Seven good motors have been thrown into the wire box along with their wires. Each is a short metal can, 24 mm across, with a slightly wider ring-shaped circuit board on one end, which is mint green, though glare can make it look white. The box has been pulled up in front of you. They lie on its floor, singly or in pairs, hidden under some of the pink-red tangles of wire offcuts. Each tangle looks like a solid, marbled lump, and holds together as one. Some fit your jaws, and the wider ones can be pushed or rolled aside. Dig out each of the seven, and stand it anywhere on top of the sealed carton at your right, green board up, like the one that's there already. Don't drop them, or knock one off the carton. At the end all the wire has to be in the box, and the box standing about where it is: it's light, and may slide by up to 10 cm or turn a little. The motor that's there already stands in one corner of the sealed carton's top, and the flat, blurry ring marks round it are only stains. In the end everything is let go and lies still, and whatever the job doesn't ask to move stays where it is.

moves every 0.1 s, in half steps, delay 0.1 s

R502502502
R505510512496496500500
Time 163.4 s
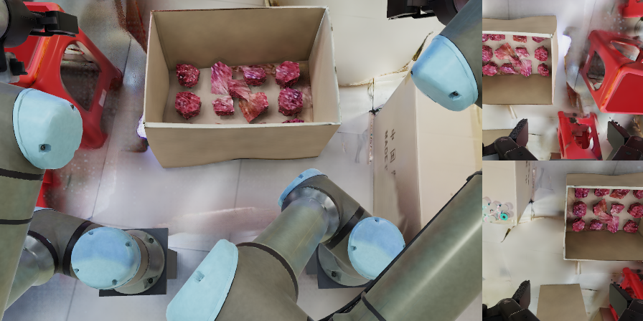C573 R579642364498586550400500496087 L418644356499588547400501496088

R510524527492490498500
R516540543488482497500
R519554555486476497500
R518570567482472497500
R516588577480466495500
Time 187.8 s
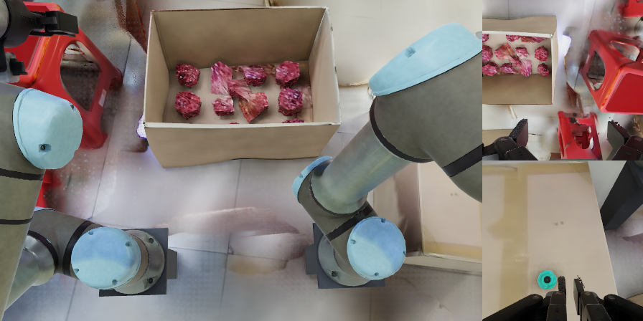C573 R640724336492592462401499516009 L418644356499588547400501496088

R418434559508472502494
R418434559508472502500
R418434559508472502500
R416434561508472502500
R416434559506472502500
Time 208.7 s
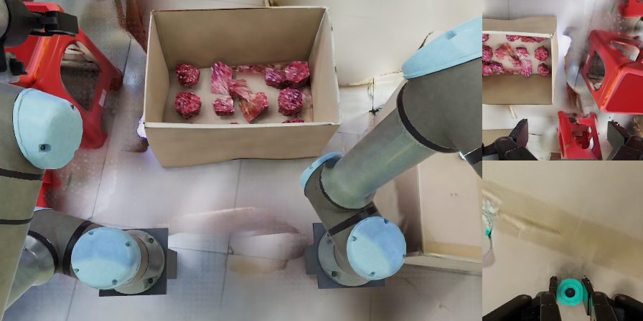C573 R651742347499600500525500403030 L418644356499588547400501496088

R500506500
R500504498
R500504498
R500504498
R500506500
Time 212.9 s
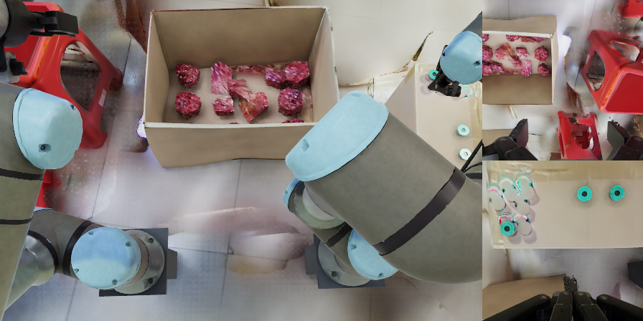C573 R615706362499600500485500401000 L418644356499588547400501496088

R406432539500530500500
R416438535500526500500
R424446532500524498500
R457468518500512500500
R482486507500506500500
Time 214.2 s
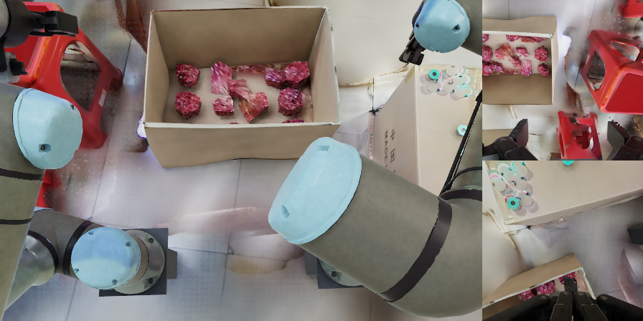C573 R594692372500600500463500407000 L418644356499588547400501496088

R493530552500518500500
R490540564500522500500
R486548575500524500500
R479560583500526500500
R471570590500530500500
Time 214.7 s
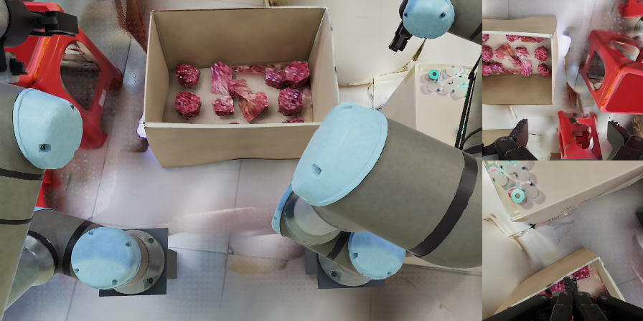C573 R592701385500600500449500414000 L418644356499588547400501496088

R463580594500534500500
R454590598498536500500
R444602597498536502500
R434614596498538502500
R425622592500540500500
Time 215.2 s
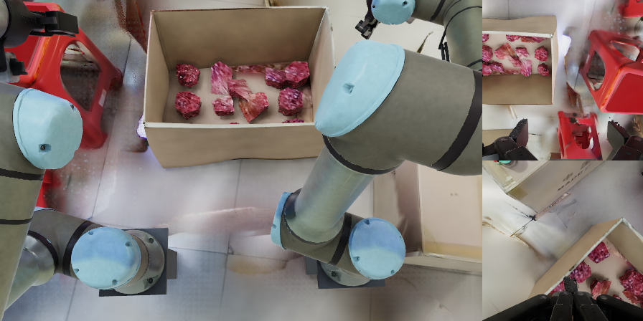C573 R584718405500600500430500429000 L418644356499588547400501496088

R415630585500540500500
R407638577500540500500
R402646567500540500500
R397650556498540500500
R395650542498538500500
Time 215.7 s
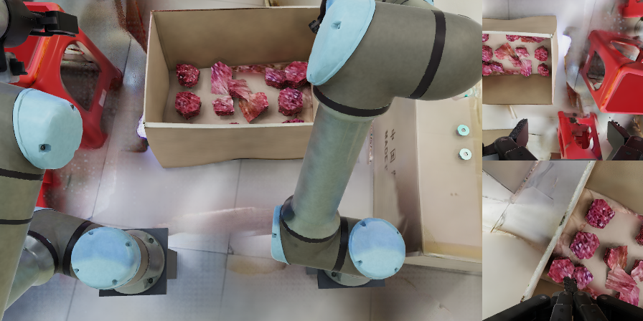C573 R562751426500600500409500458000 L418644356499588547400501496088

R394650532498538500500
R395648520500536500500
R399644510500536500500
R406638499500532500500
R412630491500530500500
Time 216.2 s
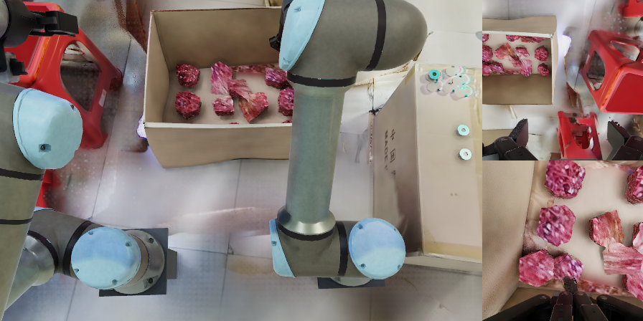C573 R538784432500600500401500486000 L418644356499588547400501496088

R421618483500526500500
R431604482500524500500
R441588481498520500500
R453572481498516500500
R467554484500512500500
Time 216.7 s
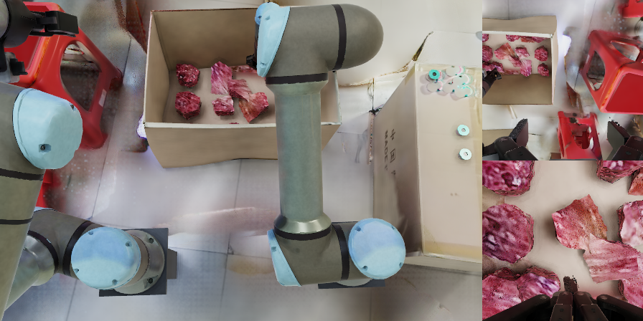C573 R522807429500600500400500504000 L418644356499588547400501496088

R481534489500508500500
R492516496
R498506498
R500504498
R500504498
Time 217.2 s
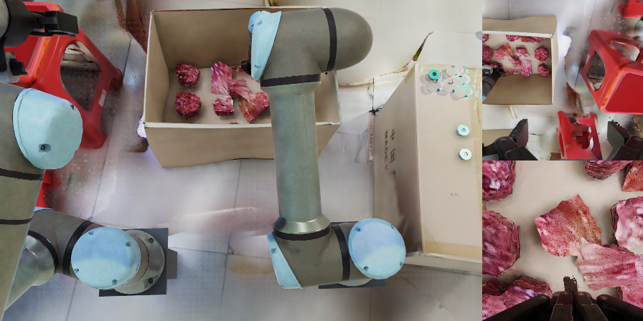C573 R518814427500600500401500510000 L418644356499588547400501496088

R500504498
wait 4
R500512500
R500524500
R500532500
R500532500
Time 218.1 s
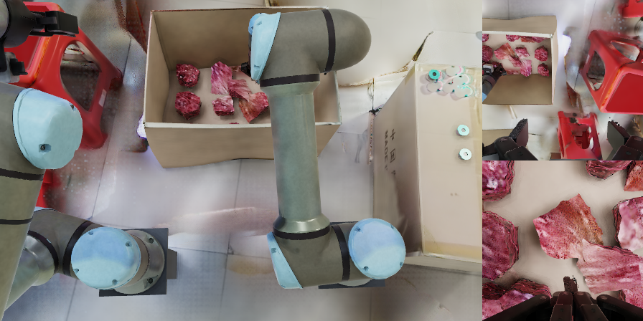C573 R518817427500600500401500510000 L418644356499588547400501496088

R500532500
R500532500
R500532500
R500524500
R500524500
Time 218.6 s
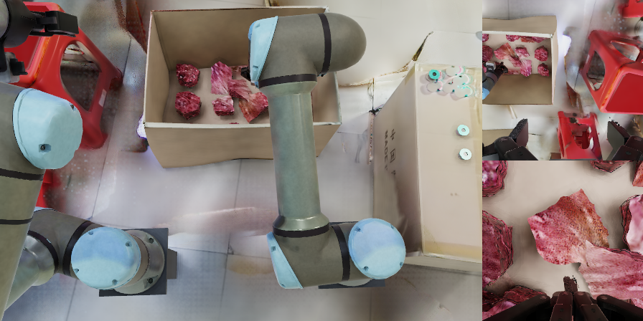C573 R518824426500600500401500510000 L418644356499588547400501496088

R500526502
R502532502
R502532500
R502532500
R502532500
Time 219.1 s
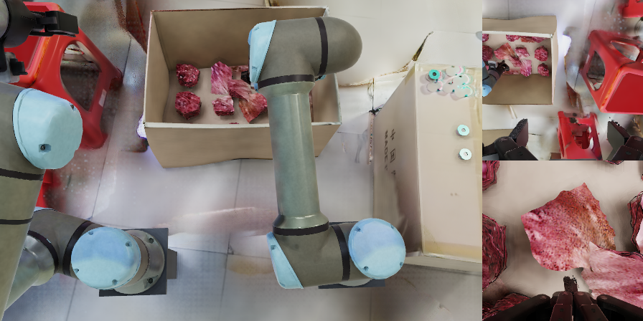C573 R518831426500600500401500510000 L418644356499588547400501496088

R502530502
R502522500
R502514498
R502508496
R502506496
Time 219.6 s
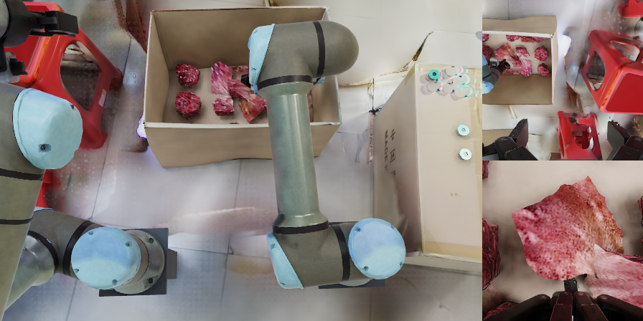C573 R518836426500600500401500510000 L418644356499588547400501496088

R502506492498500498500
R503504488
R505502478494500498500
R506500472492500498500
R508498468492500498500
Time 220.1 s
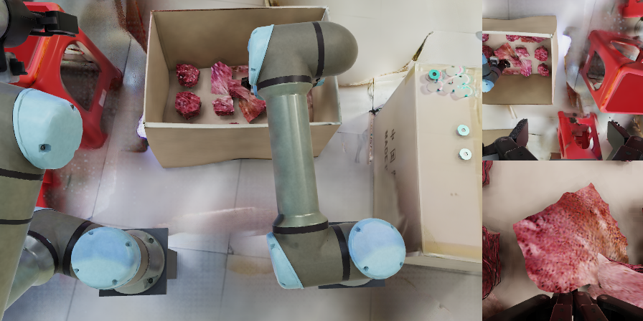C573 R518837423501600497401501510000 L418644356499588547400501496088

R508496470494500498500
R506494470494500498500
R506494472494500498500
R506494470494500498500
R506496470492500500500
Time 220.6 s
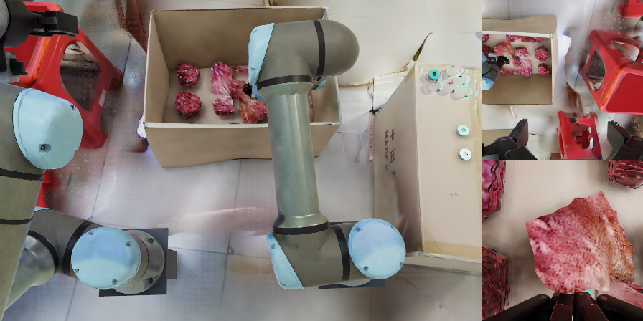C573 R520837415503600491401504510000 L418644356499588547400501496088

R506494470492500498500
R506496470492500498500
R508496470494502498500
R506496470494502500500
R508494470494500498500
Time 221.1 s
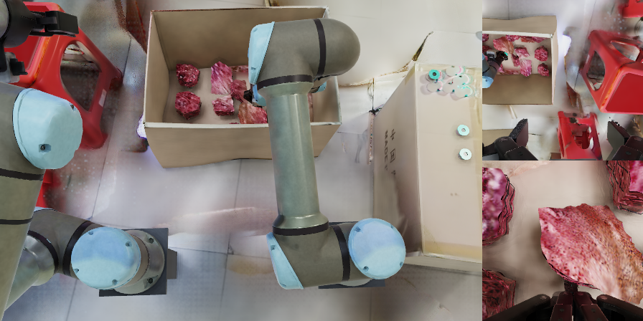C573 R521837408504599485401506510000 L418644356499588547400501496088

R508494472494500498500
R505496482
R503496480494500500500
R505496476494500498500
R506496468492500498500
